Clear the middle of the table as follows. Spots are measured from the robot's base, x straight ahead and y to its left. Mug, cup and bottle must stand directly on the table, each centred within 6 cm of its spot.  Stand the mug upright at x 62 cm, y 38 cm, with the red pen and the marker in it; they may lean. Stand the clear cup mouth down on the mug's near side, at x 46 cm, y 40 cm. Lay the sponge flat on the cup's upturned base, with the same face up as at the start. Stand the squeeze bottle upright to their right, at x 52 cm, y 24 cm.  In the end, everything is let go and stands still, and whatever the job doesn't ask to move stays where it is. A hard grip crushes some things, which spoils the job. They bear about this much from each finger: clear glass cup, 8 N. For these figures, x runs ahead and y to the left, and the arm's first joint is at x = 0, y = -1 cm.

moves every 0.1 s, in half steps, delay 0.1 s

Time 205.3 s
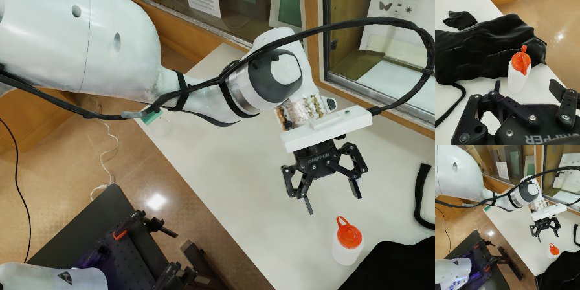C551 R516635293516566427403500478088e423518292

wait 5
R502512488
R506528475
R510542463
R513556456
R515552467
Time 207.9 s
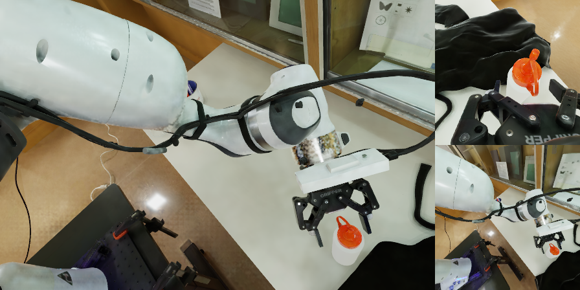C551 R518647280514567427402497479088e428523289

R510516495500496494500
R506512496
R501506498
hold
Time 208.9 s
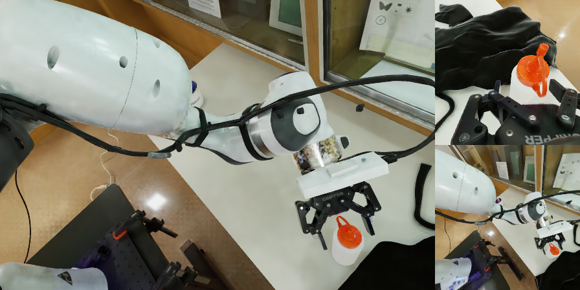C551 R519650280517567428403500477088e428524289

R500496500
R498496499
R498496499
R498496499
hold
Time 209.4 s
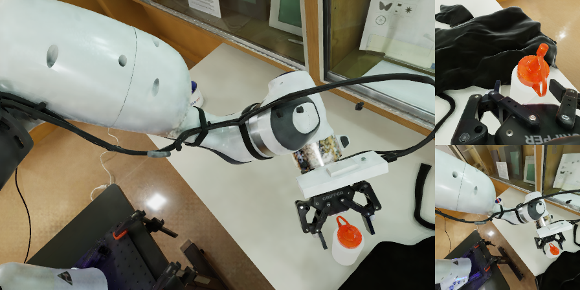C551 R520649280517567428403500477088e428524290

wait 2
R496500499
R496500499
R496500499499502502460
R498498499499502502460
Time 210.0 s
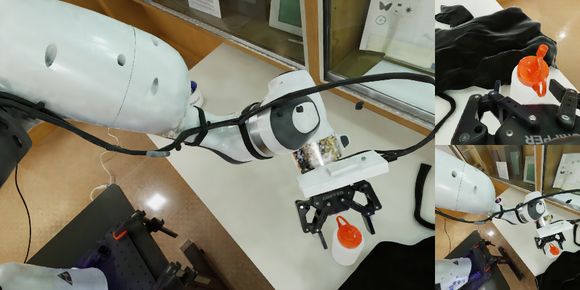C551 R520649280517567428403500477085e428524290

R498498499499502502460
R498498499499502502460
R498498499499502502460
R498500499499502502460
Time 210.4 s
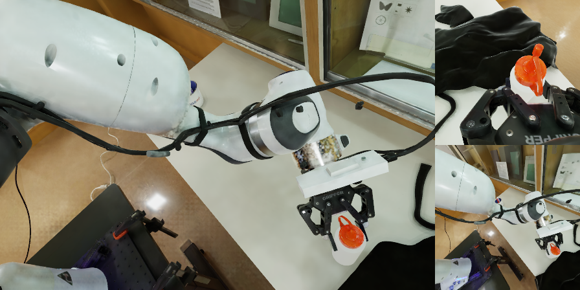C551 R520649280517567428403500477053e428524290

R498500499499500502460
R497500501500500500460
R497470503500500500460
R496442505
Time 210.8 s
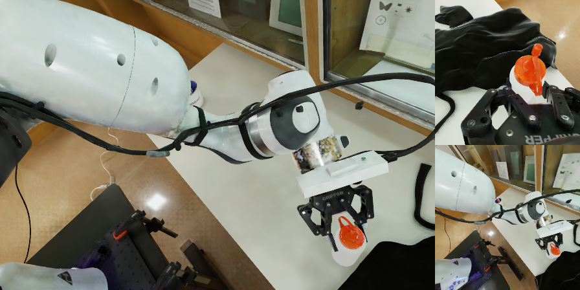C551 R520648279517567427403500478052e427523289

R484424518500498500490
R468416532501494503490
R446436549501490503490
R431456562501488503490
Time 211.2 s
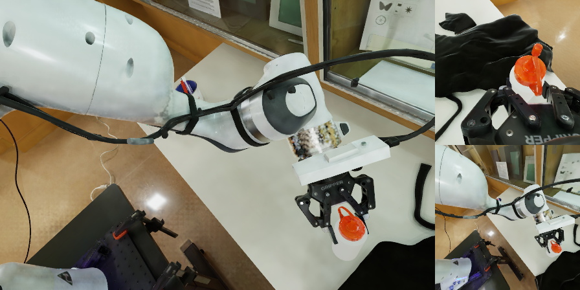C551 R518637283518566428403501476052e424518289

R421472567501488503490
R435484550499490502490
R438486549500492500490
R439486551501492498490
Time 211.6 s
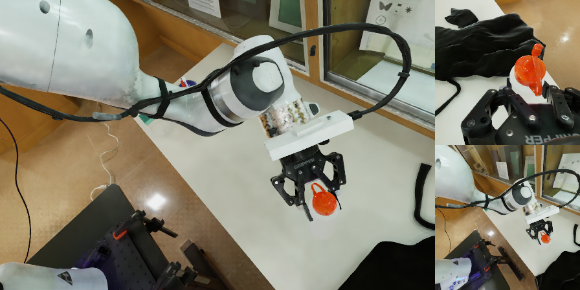C551 R508634293521567429405499470052e418512291

R434486558501490498490
R444486549501492498490
R443484551501492498490
R443486553501492496490
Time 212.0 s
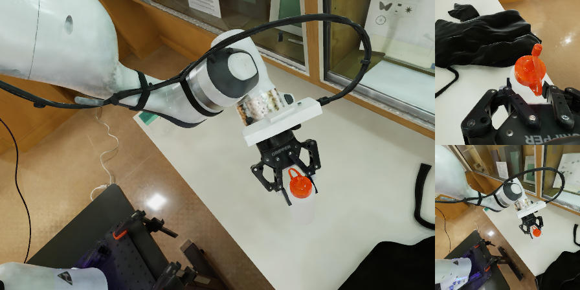C551 R500633302524567430406498466052e413508293

R436486559501490496490
R446488549501492496490
R445488551499492496490
R444490555501492498490
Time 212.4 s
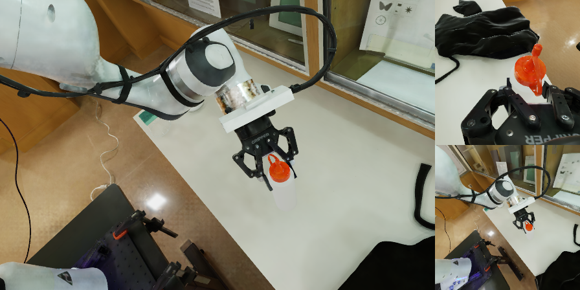C551 R491631311528567431408499461052e409506295

R438490562501490498490
R448492550501492498490
R445492551501492496490
R444494555501492496490
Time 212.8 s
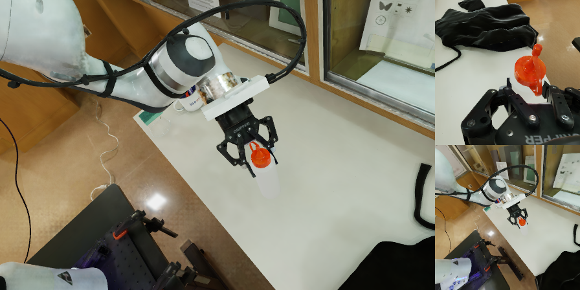C551 R483630320532567433410498456052e405505297

R438494562501492496490
R450494551501494496490
R446494554501492498490
R446496556501492498490
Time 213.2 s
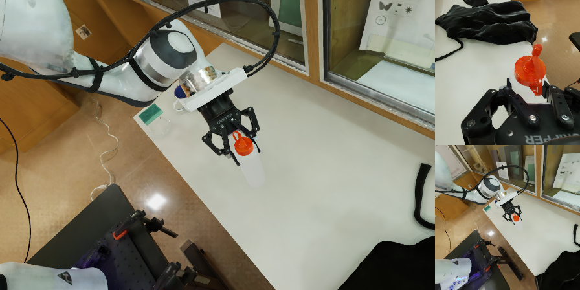C551 R474630329535567434413499452052e402504299

R439498562503492499490
R451498553503494497490
R450498555501494496490
R449498559501492496490
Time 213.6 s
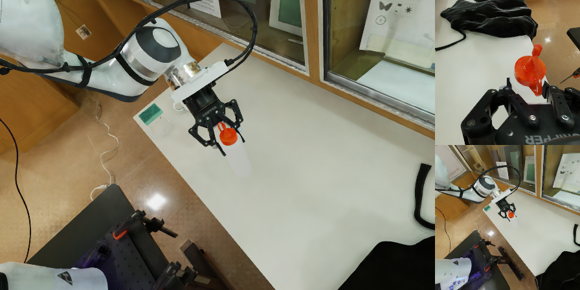C551 R466630338538567436415499447052e399504302

R444500568501492496490
R453500558501494496490
R454504563501494498490
R453508567503494499490
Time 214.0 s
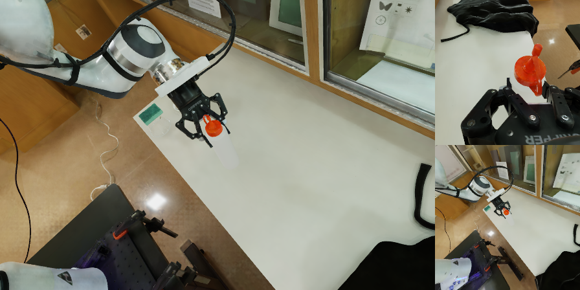C551 R457629345542567438418499443052e396504304

R450512576503492499490
R459514567501494498490
R456516570501494498490
R453520573501494498490
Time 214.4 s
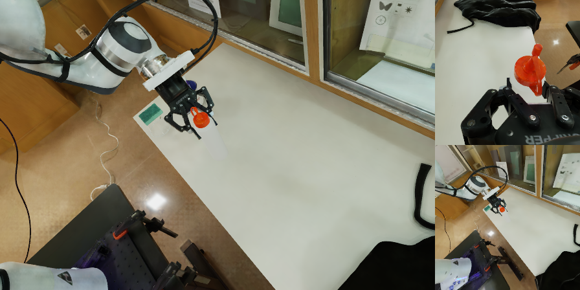C551 R449629354545567441421499438052e393505307

R448522580501494498490
R458522568
R455524572501496498490
R454526575501494498490
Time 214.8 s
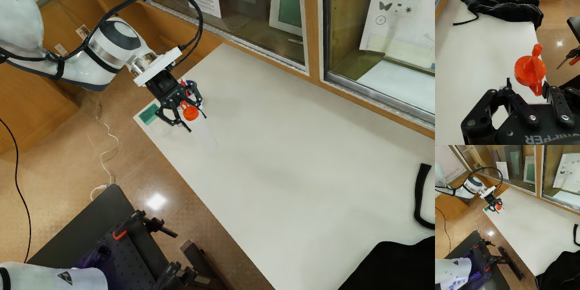C551 R440630363548567443424499434052e390508311

R448526582501494498490
R456524570
R455526572503496499490
R452528575503494499490
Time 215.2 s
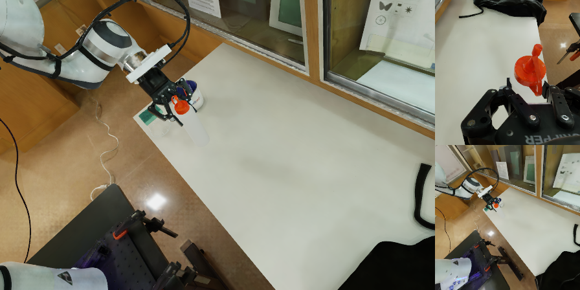C551 R432632372551567446428499431052e388511316

R448530580503494499490
R456528570
R458530568501496496490
R461534567501496498490
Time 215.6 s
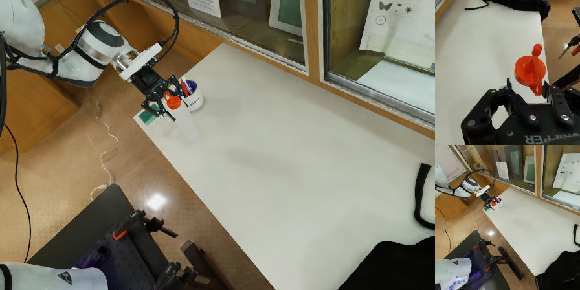C551 R424634381553567448431499427052e385515320

R476530553
R482540547
R489548539501500496490e488552536
R492552537e491552535
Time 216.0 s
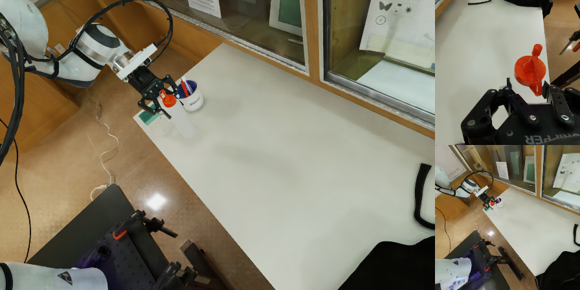C551 R419637386554567449433498426052e383520324

R496544530
R500542525
R505538523
R510536520
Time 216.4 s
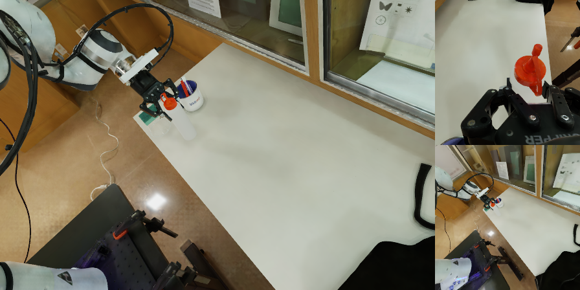C551 R417642387554567449433498426052e383524326

R510536520
R510536520
R508536520
R508536521
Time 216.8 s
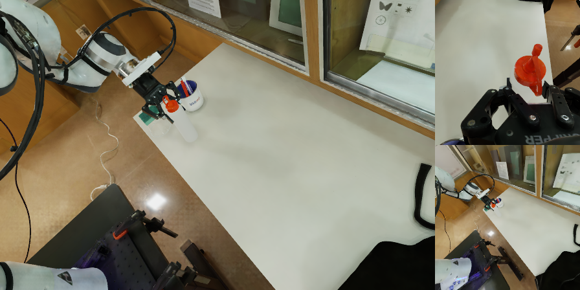C551 R417645387554566448432497426052e383526327

R510532522506498496490
R510526522506498496490
R511522523506498496490
R511520525506498496490
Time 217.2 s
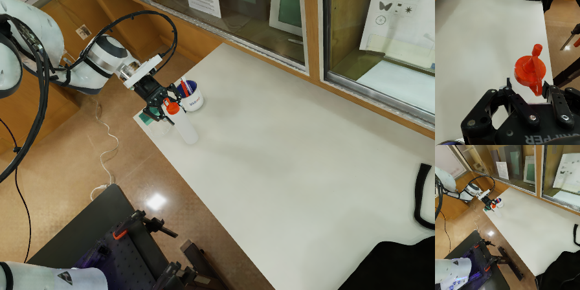C551 R417646387554566448432497426052e383527328

R513518525506498496490
R511520525506498496490
R510518522505498497490
R508514515
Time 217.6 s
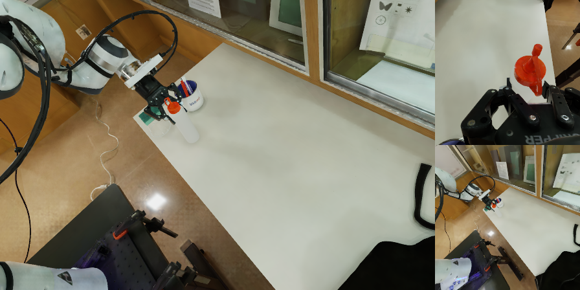C551 R418648389555566449433499426052e383528329

R506508508
R503502505
hold
hold
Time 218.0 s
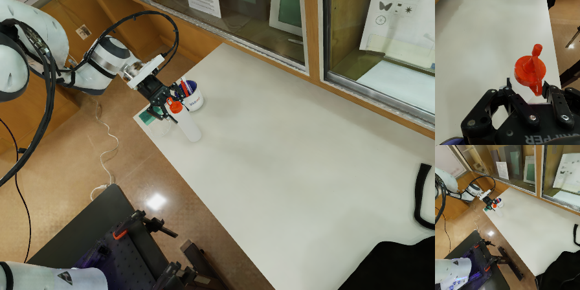C551 R419649390555567450433500426052e383529329

hold
hold
R499500497500500500536
R499500497500500500536
R499500497500500500536
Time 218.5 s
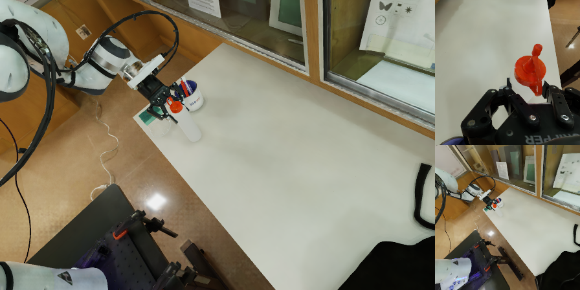C551 R419649390555567450433500426059e383529329

R501498498500500500529
R489472509500500500519
R477446520500500500510
R465416529
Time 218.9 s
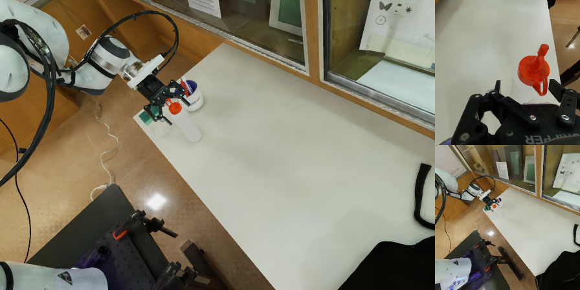C551 R418648391555567451433501426088e382529329

R457392528
R457372522
R460364514494502504500
R470356503494502504500
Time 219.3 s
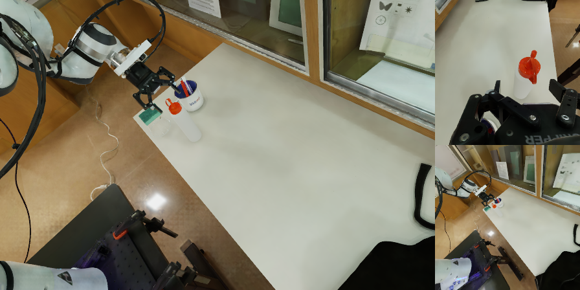C551 R413633398558567453434504425088e379525328

R477352492494504506500
R484390486494504506500
R487432481494504506500
R490468480492502506500
